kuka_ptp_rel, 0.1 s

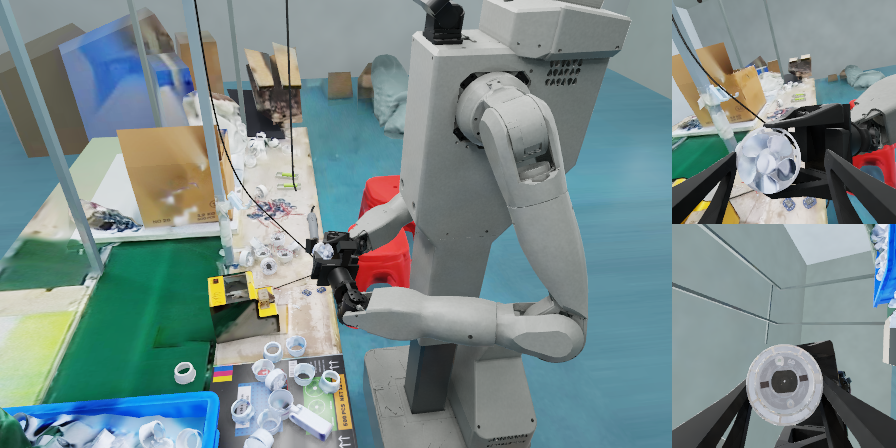R joints 22 -18 24 101 -96 -35 43, 356 10 230, 50 73 47, 11 48 -87, 53. L joints -18 27 -16 -110 13 -18 56, 350 26 235, 16 -99 2, -96 -16 -23, 73. Torso joints -205. Base. Camera 458 1026 1024, -11 -82 -56, -99 13 0

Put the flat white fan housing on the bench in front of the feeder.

R: PTP_REL {A1 0.00, A2 0.00, A3 0.06, A4 0.00, A5 0.00, A6 0.00, A7 0.00}
R: GRIP(45.9)
L: PTP_REL {A1 0.19, A2 -0.17, A3 -0.18, A4 0.14, A5 -0.05, A6 0.07, A7 -0.12}
L: GRIP(66.4)
